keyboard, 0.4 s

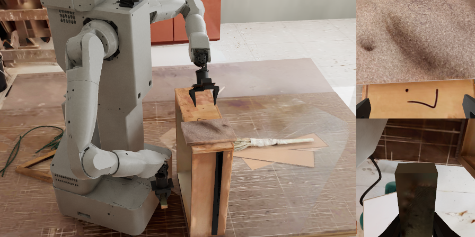R -73 1378 1335, 2 100 -5, 98 -1 19, 29. L 124 966 1533, 9 78 -61, -99 0 -13, 89. Camera 1663, 0 56 83, 100 0 0

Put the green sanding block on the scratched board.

R> d1 f103 w19 i2 e12 x14 L> d2 s1 q1
